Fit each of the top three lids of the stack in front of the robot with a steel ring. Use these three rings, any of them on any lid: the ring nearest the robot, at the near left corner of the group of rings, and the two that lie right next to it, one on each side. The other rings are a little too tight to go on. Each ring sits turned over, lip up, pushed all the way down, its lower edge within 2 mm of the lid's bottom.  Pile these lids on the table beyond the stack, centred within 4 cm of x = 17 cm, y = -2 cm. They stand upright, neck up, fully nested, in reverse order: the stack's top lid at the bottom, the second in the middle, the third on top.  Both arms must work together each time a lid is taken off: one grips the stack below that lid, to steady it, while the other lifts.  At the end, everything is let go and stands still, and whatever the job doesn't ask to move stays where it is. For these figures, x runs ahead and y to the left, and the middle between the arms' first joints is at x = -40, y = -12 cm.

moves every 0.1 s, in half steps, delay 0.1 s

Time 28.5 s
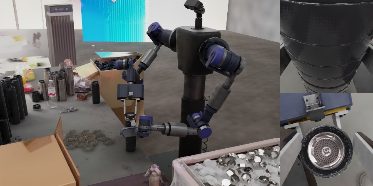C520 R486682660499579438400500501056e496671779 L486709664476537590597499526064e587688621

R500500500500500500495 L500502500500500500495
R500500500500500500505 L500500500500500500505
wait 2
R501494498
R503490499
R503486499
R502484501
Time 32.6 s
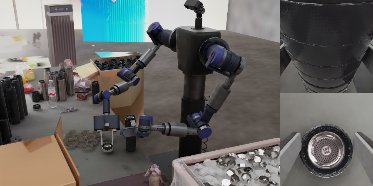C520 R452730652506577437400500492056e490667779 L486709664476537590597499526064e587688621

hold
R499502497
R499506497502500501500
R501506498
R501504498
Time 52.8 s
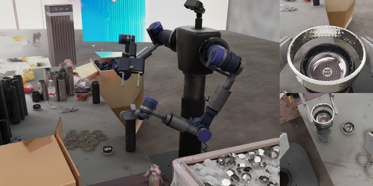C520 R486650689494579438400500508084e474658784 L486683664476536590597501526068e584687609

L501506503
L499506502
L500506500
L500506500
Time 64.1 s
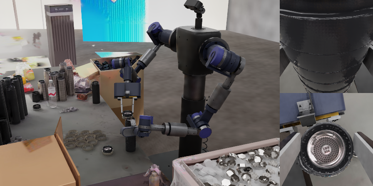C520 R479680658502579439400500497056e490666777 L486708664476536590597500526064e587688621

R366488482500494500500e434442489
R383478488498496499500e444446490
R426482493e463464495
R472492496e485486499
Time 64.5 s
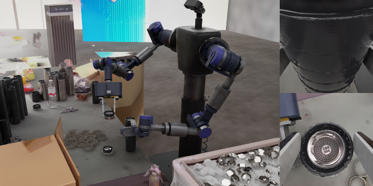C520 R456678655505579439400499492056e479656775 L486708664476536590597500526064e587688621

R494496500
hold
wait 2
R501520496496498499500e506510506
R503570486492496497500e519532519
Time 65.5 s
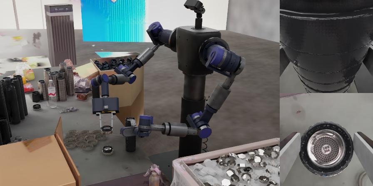C520 R452705651508572431401500489056e484665781 L486708664476536590597500526064e587688621

R502602518496506499500e531532526
R503538510e511512510
R501506503
hold
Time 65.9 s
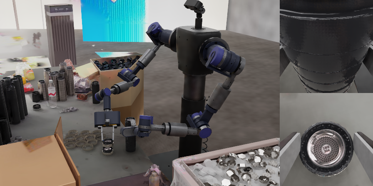C520 R453723654506571429400500492056e490671786 L486708664476536590597500526064e587688621

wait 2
R499504496
R500508494502500501500
R502508494
R501506496
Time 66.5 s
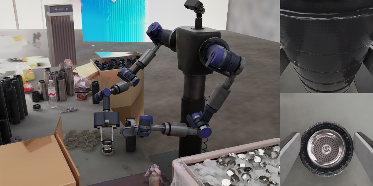C520 R452724654506571430400500492056e489671786 L486708664476536590597500526064e587688621

R499506496
R499508496502500501500
R502508494
R502508494
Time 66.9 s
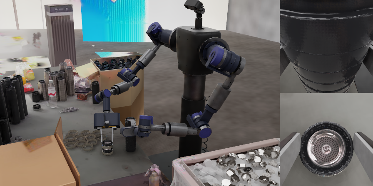C520 R452725653505572430400500492056e490670784 L486708664476536590597500526064e587688621

R499506496502500501500
R499506496
R501504496
R503504499503500499500
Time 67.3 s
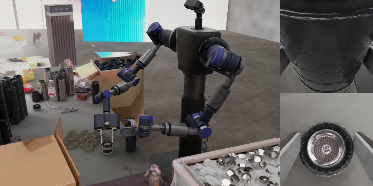C520 R452727652505572431400500492056e490669783 L486708664476536590597500526064e587688621

R501506498504500499500
R501504498504500501500
R501504498504500501500
R500506500504498499500
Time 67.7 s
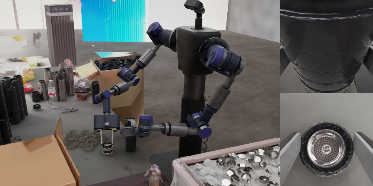C520 R452728651505574433400499492056e489669782 L486708664476536590597500526064e587688621

R500504500504500499500
R501502498
R503502499502500501500
R503504499504500501500
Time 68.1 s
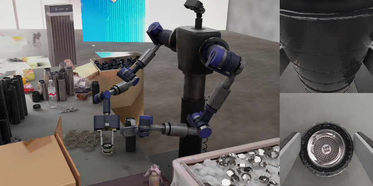C520 R452729651505576435400500492056e489667780 L486708664476536590597500526064e587688621

R501506498504500499500
R501504498
R500504500504500501500
R500506500506500502500
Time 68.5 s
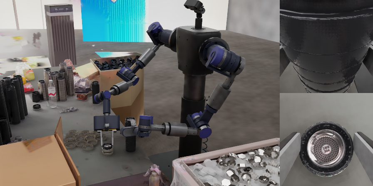C520 R452730651505577437400500492056e489666779 L486708664476536590597500526064e587688621

hold
hold
hold
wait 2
R500500500501500498514 L500500500500500500524
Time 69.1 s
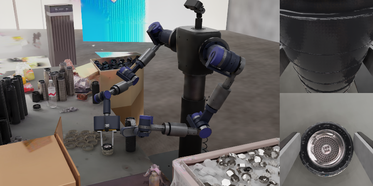C520 R452730651504578438400499492056e488666778 L486708664476536590597500526064e587688621

R500500500500500500512 L500500500500500500524
L500500500500500500509
hold
hold
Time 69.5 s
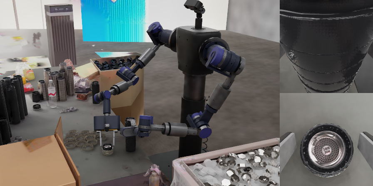C520 R452730651505579438400499492068e488666777 L486708664476536590597500526087e587688621

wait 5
R497494501
R495488502
R496480501
R498474499
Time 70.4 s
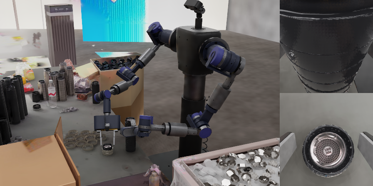C520 R453729651505579438400500492068e488666778 L486708664476536590597500526087e587688621

R498474499
R498476499500500500478
R498474499500500500478
R500484500
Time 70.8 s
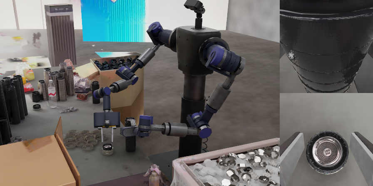C520 R452723651505579438400500492047e487665778 L486708664476536590597500526087e587688621

hold
hold
hold
R499502508503502499500e499502504
R501506532508508496500e503512516
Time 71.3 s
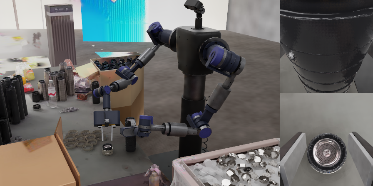C520 R452722651505579438400500492045e487665779 L486708664476536590597500526087e587688621

R503510563513514494500e507524532
R500514589519522494500e511532546
R492514610523532495500e514536556
R486512622522538497500e518538562
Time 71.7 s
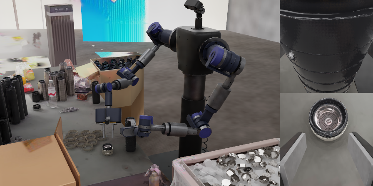C520 R452723666500585448400504507045e488670786 L486708664476536590597500526087e587688621

R480506627519540500500e520536562
R479502618518538502500e518530555
R483500596514532503500e515520541
R490498558508520503500e509512527
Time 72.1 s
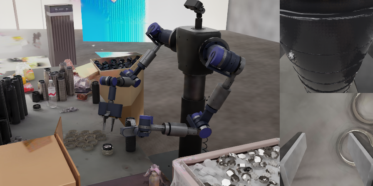C520 R448724692487592462407501537045e492676797 L486708664476536590597500526087e587688621

R496500522504506501500e503504510
hold
hold
hold
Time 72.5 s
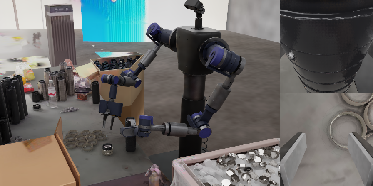C520 R448724697484593466409500542045e493678800 L486708664476536590597500526087e587688621

hold
L502476490e499500496
L508418467504498501500e495498479
L521362448506498502500e490496462
L540346442e485494454
L549366452499502502500e483494458
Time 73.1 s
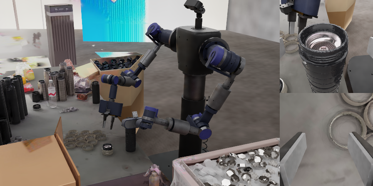C520 R448724697484593466409500542045e493678800 L488691658475533591596499527087e586688617

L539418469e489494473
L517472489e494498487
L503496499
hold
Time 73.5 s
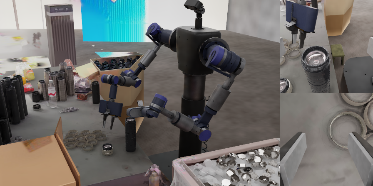C520 R448724697484593466409500542045e493678800 L496672651475533591597501526087e584687611

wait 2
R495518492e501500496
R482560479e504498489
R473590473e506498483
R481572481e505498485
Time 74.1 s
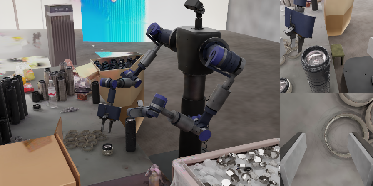C520 R444733695484593466410500543045e493678799 L496672651475533591597500526087e584687611

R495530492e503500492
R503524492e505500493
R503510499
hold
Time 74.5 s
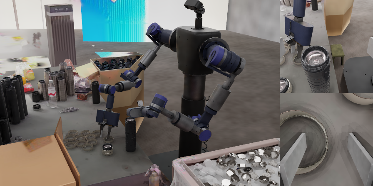C520 R442740693484593467410500543045e493677797 L496672651475533591597500526087e584687611

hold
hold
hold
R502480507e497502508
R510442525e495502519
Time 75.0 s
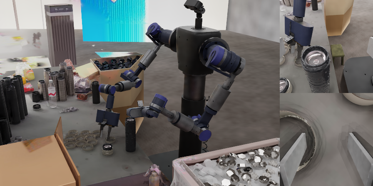C520 R443739693484593466409500542045e493677798 L496672651475533591597500526087e584687611

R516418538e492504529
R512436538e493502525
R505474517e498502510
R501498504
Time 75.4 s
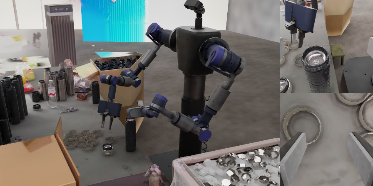C520 R445725698484592465409499542045e492678801 L496672651475533591597500526087e584687611

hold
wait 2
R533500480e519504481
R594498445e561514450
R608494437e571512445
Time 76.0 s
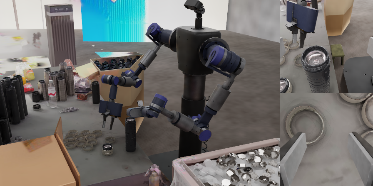C520 R450725696483593466410499543045e495679800 L496672651475533591597500526087e584687611

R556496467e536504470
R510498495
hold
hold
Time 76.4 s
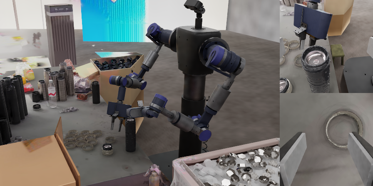C520 R462725689484592466409500542045e503680793 L496672651475533591597500526087e584687611

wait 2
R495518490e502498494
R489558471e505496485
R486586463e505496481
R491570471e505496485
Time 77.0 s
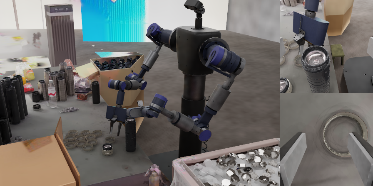C520 R459733686484593466410500543045e503680792 L496672651475533591597500526087e584687611

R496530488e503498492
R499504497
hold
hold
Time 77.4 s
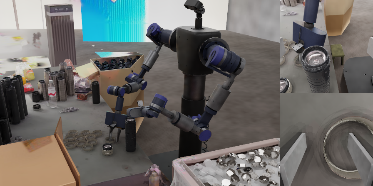C520 R458740684484593466410500543045e504680790 L496672651475533591597500526087e584687611

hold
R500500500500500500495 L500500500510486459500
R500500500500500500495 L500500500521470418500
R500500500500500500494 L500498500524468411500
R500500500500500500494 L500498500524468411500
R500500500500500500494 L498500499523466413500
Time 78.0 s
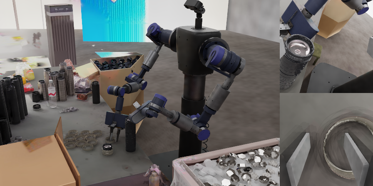C520 R458740684484593466410500543036e504680790 L496672651477534591571442540087e582687613

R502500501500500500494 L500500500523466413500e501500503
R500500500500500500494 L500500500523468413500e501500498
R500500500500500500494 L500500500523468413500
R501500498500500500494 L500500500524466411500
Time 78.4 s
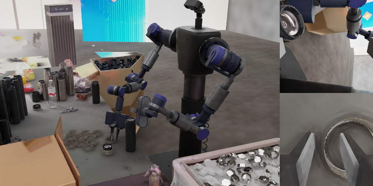C520 R458740684484593466410500543026e504680790 L496672651476534591504407536087e582687615

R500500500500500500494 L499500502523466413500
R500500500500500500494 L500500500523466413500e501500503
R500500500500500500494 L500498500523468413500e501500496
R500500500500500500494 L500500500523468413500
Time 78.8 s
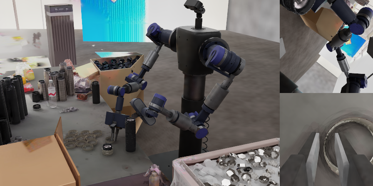C520 R458740684484593466410500543015e504680790 L496672651476534591434426511087e580687617

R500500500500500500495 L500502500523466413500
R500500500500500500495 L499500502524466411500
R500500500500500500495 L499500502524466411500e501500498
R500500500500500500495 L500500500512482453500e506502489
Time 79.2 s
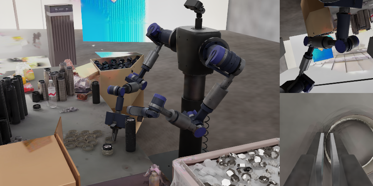C520 R458740684484593466410500543006e504680790 L496672651476534591403489479087e579686619

R500500500500500500495
R500500500500500500495
R500500500500500500495
R501494498498502499507e500500500
R503478491494508498500e501500498
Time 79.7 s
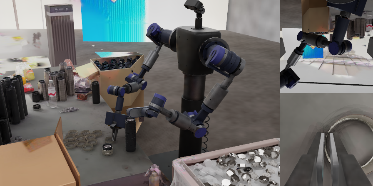C520 R458739684484593466410500543006e504680790 L496672651476534591403501474087e580686619

R509458482491514495500e501498496
R514440478488520493500e502498494
R520424473484524490500e504500495
R523408472481528489500e505498493
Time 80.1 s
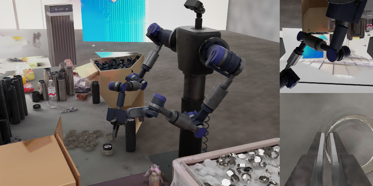C520 R461729680483590461416507554006e504679790 L496672651476534591403501474087e580686619

R527398473477532487500e505500493
R529392479476534485500e505498493
R531388484476534483500e506498489
R536388489475532480500e506498489
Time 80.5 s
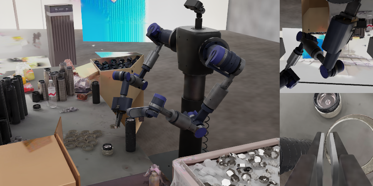C520 R467706675481585450434527570006e505679788 L496672651476534591403501474087e580686619

R536390496475532480500e505498491
R533396501477532481500e505498491
R534406506477528481500e505498491
R533416510479524482500e505498493
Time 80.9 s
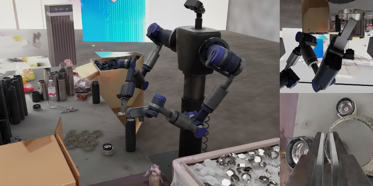C520 R475683674480577440459549577006e506679786 L496672651476534591403501474087e580686619

R528428512483522483500e503498492
R522442510486518486500e502498494
R516460508489512490500e501498496
R511478506493506495500e503500499
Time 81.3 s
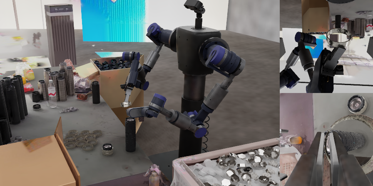C520 R480669676479572434477563575006e507678785 L496672651476534591403501474087e580686619

R503492503e501500498
hold
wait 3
L478504539e493498521
L431512626503500499500e478490567
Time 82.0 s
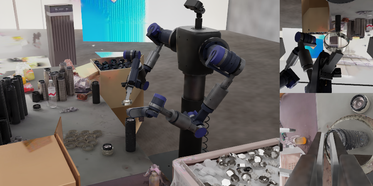C520 R481667677479570432479564574006e507678785 L496672651476534591403501474087e580686619

L409514693502500501500e470482600
L434506665499502502500e477482583
L476500572e489490536
L496498511
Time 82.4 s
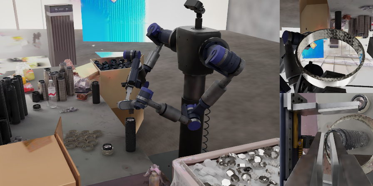C520 R481667677479570432479564574006e507678785 L482675682477534591403500475087e575683635

hold
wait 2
R500500500500500500505 L500500500500500500495
L500500500500500500495
L500500500500500500490
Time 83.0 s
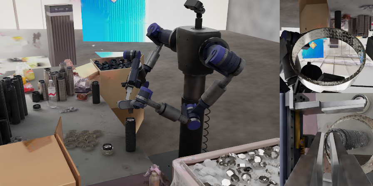C520 R481667677479570432479564574006e507678785 L481674684477534591403500475083e575683635

L500500500500500500490
L500500500500500500490
L500500500500500500490
L500500500500500500490
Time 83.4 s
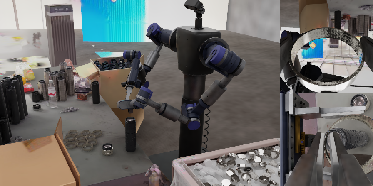C520 R481667677479570432479564574006e507678785 L481674684476534591403500475068e575683635

L500500500500500500495
L500500500500500500495
R500500500500500500517 L500500500500500500495
R500500500500500500517 L500500500500500500505
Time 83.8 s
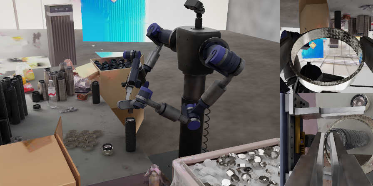C520 R481667677479570432479565574012e507678785 L481674684476534591403500475067e575683635

hold
hold
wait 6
R502492505503500497500e495494492
R507472522505496491500e481482476
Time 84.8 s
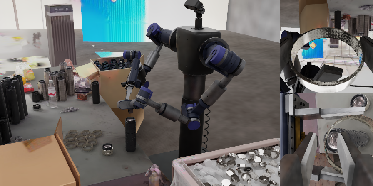C520 R481667677479570432480565574022e507678785 L481674684476534591403500475067e575683635

R512450538509492486500e470470464
R518440549512490485500e465460456
R520442550509488486500e467462461
R513462534505490491500e479474475
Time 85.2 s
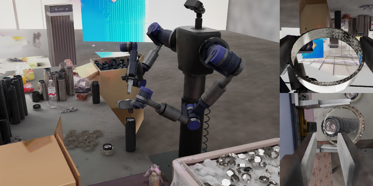C520 R485657686491578438482560578022e501672777 L481674684476534591403500475067e575683635

R504484512e491488488
R502496501
hold
hold
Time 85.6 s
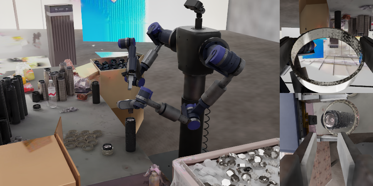C520 R486654689494579438481560578022e499669775 L481674684476534591403500475067e575683634

hold
R500500500502486511500 L500500500488516540500
R500500500502472524500 L500500500477530583500
R498500499501468526500 L500500500476532589500e514512424
R497500501504468525500 L501502498477534587500e513510416
R497500501503468527500 L501506496475534587500
